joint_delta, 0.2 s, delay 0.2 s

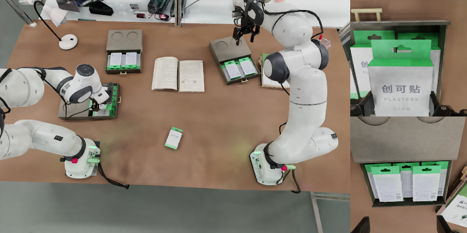R joints 17 49 -9 -54 4 77 -8, 635 -401 201, -40 -13 -91, 31 -95 0, 88. L joints -12 -21 -12 -173 15 146 51, 267 455 85, -1 22 -97, -100 -5 0, 72. Camera -168 -12 1073, 35 1 -94, 3 -100 0

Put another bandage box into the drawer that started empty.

R500500500500500500500499 L554595471504584586430499
